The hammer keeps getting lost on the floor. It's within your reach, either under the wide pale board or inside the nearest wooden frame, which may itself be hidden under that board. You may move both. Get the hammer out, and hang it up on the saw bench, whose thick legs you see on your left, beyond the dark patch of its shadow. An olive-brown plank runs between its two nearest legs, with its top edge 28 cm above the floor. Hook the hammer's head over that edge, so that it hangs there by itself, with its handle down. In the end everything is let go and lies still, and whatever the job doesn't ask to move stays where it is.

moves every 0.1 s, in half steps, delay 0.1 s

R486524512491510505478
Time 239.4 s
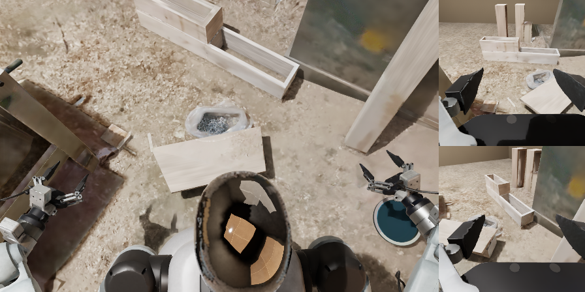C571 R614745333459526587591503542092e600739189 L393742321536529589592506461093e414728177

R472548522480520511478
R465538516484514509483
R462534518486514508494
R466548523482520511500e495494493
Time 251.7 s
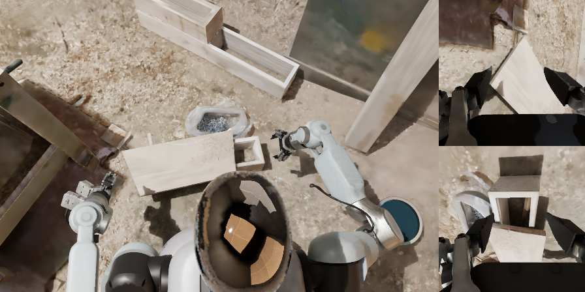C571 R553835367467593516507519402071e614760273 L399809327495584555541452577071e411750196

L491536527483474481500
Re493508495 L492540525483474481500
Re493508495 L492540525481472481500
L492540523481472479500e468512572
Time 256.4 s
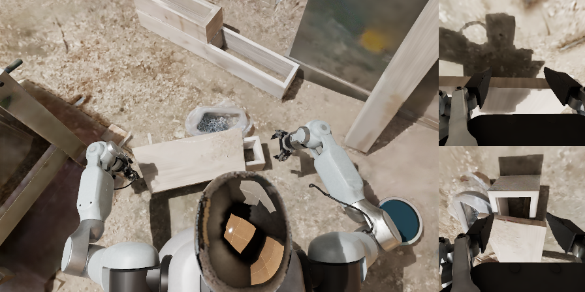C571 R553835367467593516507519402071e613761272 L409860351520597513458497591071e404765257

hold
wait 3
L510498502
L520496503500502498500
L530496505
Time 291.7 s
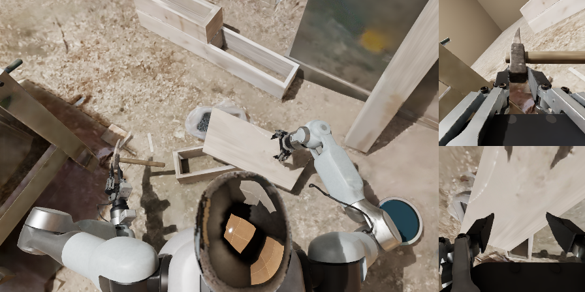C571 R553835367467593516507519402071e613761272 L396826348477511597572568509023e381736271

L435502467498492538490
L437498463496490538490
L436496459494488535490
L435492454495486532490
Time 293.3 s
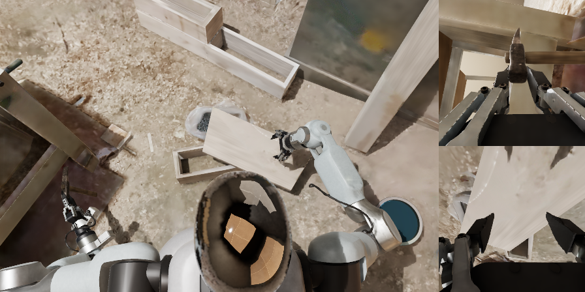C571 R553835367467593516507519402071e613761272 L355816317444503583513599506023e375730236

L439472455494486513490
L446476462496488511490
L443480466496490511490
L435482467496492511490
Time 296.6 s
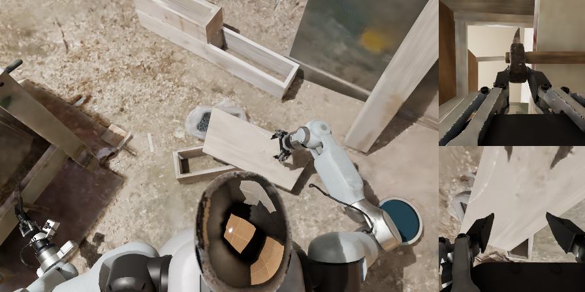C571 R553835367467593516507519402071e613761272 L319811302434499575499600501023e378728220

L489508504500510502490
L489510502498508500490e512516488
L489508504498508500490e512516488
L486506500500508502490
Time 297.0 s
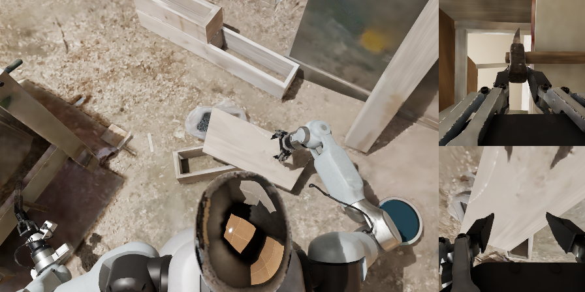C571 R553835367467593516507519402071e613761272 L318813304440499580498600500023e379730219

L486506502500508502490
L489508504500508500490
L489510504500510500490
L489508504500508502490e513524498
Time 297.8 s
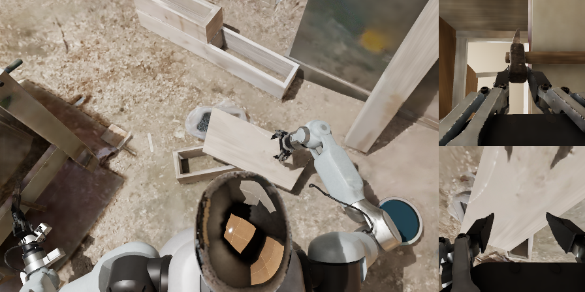C571 R553835367467593516507519402071e613761272 L314814305448497585496600500023e382736219

L495504505
L495504503
L493504503
L493504503
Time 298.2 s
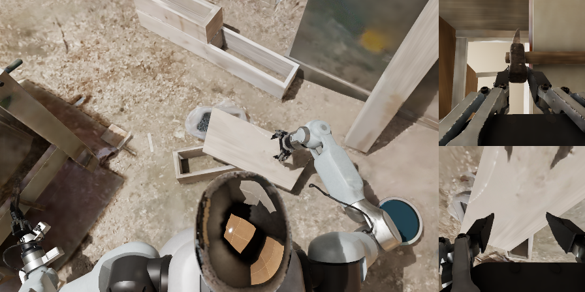C571 R553835367467593516507519402071e613761272 L313814306448497585496600501023e383736220

L495504503
L495504503e509510495
L495504505e509512493
L494500501
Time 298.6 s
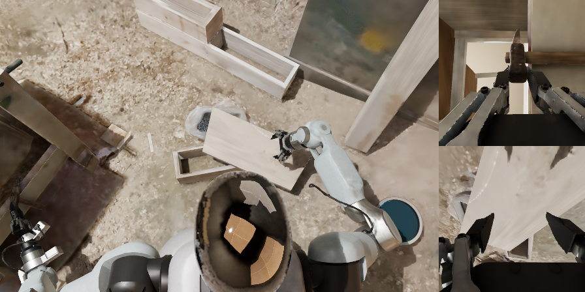C571 R553835367467593516507519402071e613761272 L313815306449497586496600500023e383737220

L500500500
hold
hold
hold
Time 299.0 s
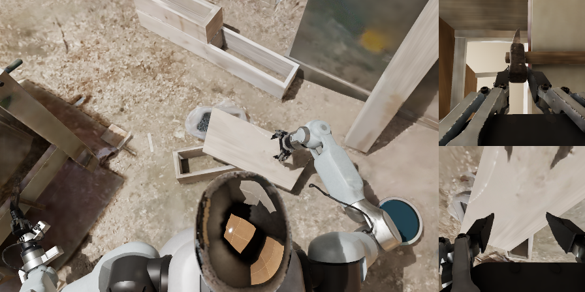C571 R553835367467593516507519402071e613761272 L313815306448497586496600501023e384738219

hold
L500504500
L498506500
L498508500
L498510500
L500510502
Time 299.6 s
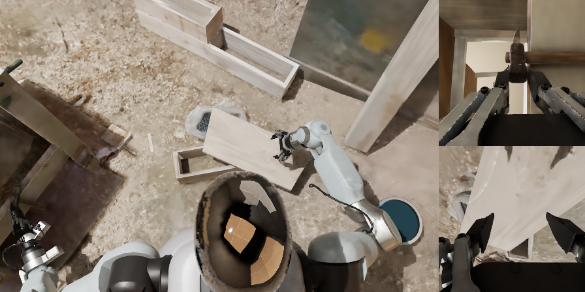C571 R553835367467593516507519402071e613761272 L312815306448497585496600501023e384739219

L500500500
L500500500
hold
hold
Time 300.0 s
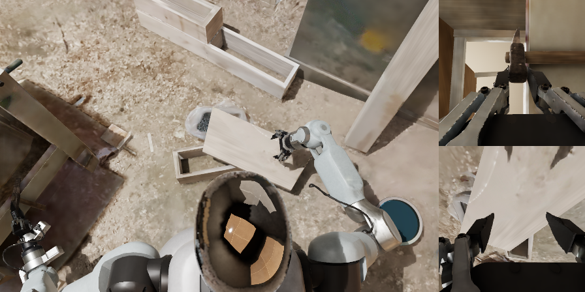C571 R553835367467593516507519402071e613761272 L312816306448497585496600501023e385739220

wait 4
L500502500
L502504500
L502506500
L502506500
L500504498
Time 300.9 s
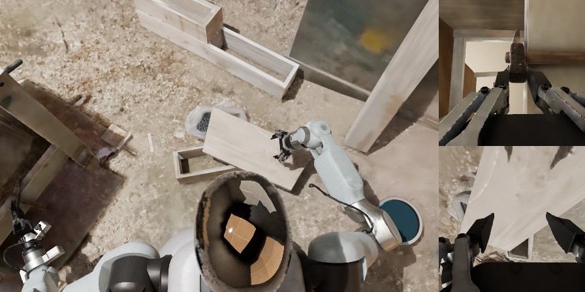C571 R553835367467593516507519402071e613761272 L312817307448497585496600501023e385740220

L500504498
L500504498
L502504500
L502504500
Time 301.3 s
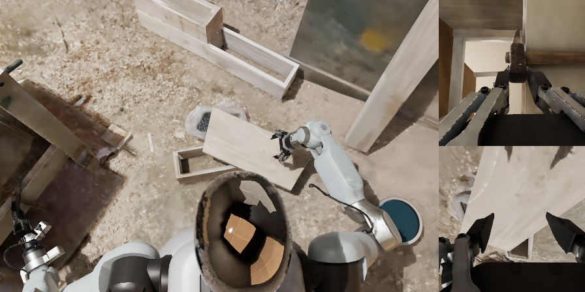C571 R553835367467593516507519402071e613761272 L312817306448497585496600501023e385741220

L502504500
L500504498e509512495
L500504498e511512494
L499504496
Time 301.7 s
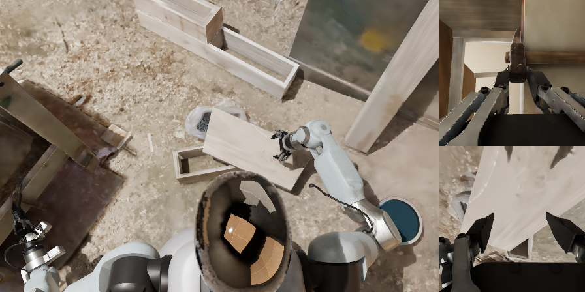C571 R553835367467593516507519402071e613761272 L313818307448497586496600501023e386742220

L499506496
L500506498
L501506496
L501506496
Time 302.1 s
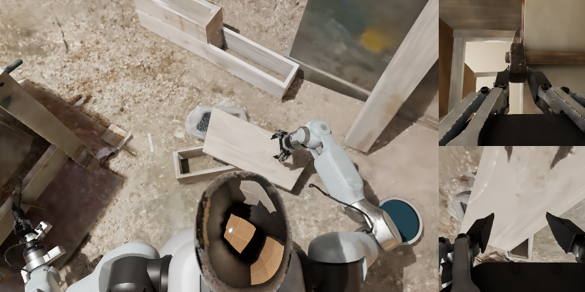C571 R553835367467593516507519402071e613761272 L313818307448497585496600501023e387743220

L501506496
L501506496
L500504498
L500504498
L500504498
L500504498
L500500500
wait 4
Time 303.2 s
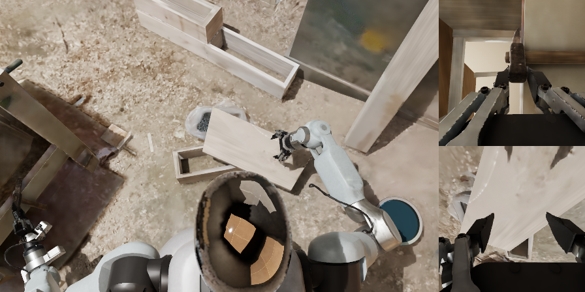C571 R553835367467593516507519402071e613761272 L313818307448497585496600501023e387743220

L500500500500500500514
L500498500502500500507
L500498500502500500506
L502496502
L503496505
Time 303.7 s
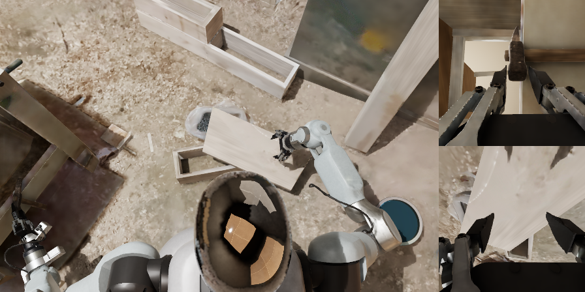C571 R553835367467593516507519402071e613761272 L312818306448497585496600501029e387743220

L502496502
hold
hold
hold
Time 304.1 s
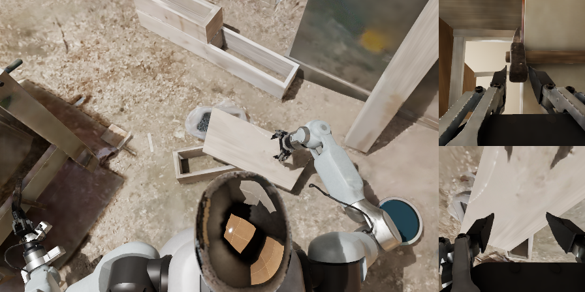C571 R553835367467593516507519402071e613761272 L313818307448497585496600502029e387743220

hold
L503500496500500500523
L503502492500500500523
L509504483498500500518
L514504476498500500506
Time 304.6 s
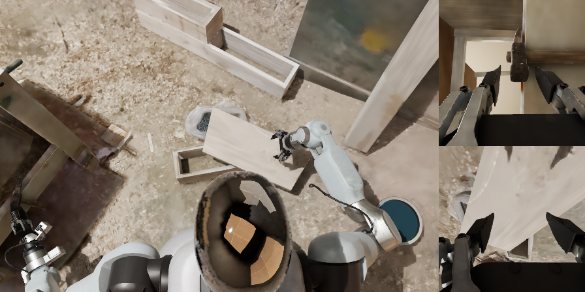C571 R553835367467593516507519402071e613761272 L313818306448496585496600502049e387743219

L523504459
L531504450
L534508441
L534508445e519498459
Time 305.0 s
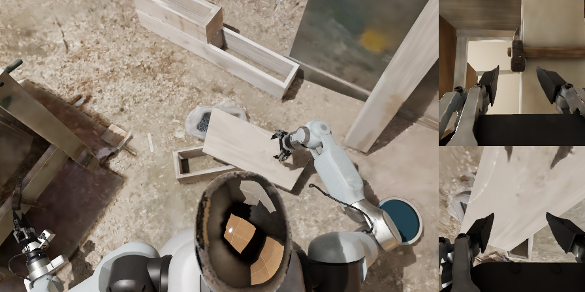C571 R553835367467593516507519402071e613761272 L318818298448497585496600501052e388741214

L528506454e521500461
L518502465
L515500474
L514502476
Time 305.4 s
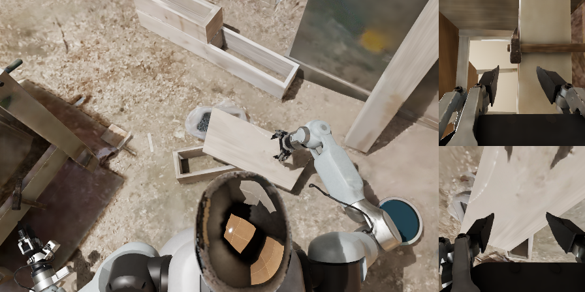C571 R553835367467593516507519402071e613761272 L323819290448497585496600501052e391740208

L514504478
L511504482e518506479
L509502485e520508479
L505502483
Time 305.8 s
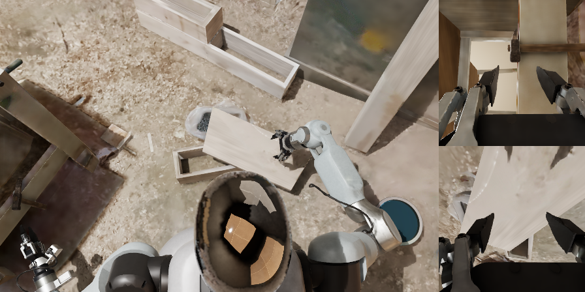C571 R553835367467593516507519402071e613761272 L325819286448497586496600501052e392740205

L504500487
L508502489
L508502487
L506502491e516508487
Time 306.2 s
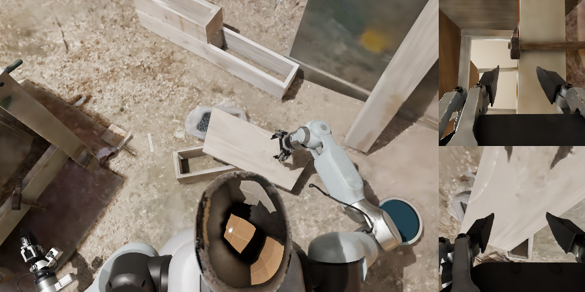C571 R553835367467593516507519402071e613761272 L326819284448497585496600501052e394740203

L503502494e516510489
L499500496
hold
hold
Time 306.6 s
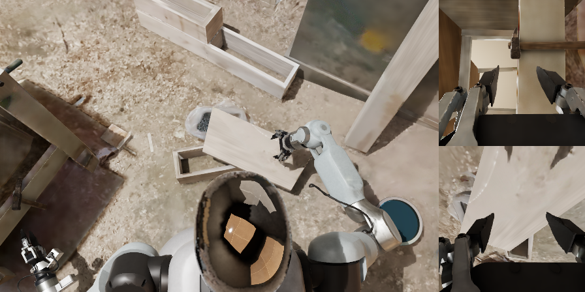C571 R553835367467593516507519402071e613761272 L326819283448497585496600501052e396741202

hold
hold
hold
hold
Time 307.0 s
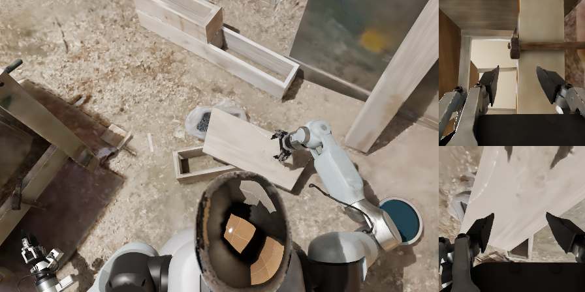C571 R553835367467593516507519402071e613761272 L326819283448497585496600501052e396740202

hold
hold
hold
hold
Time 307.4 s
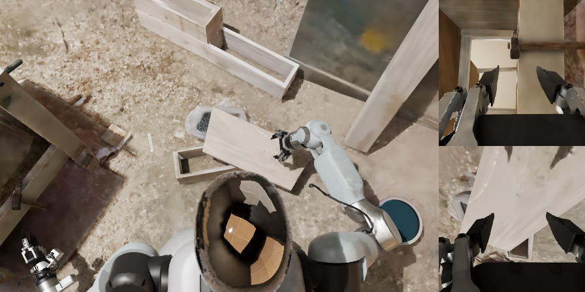C571 R553835367467593516507519402071e613761272 L327819283448497585496600501052e396740202

hold
hold
hold
hold
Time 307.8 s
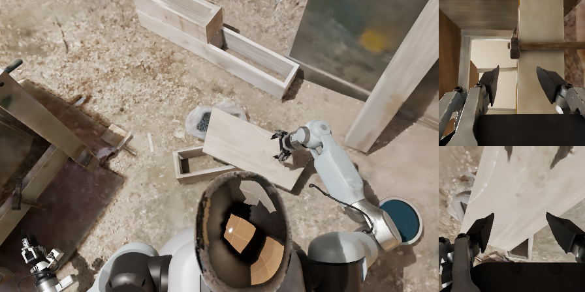C571 R553835367467593516507519402071e613761272 L327819283448497585496600501052e396740202

done
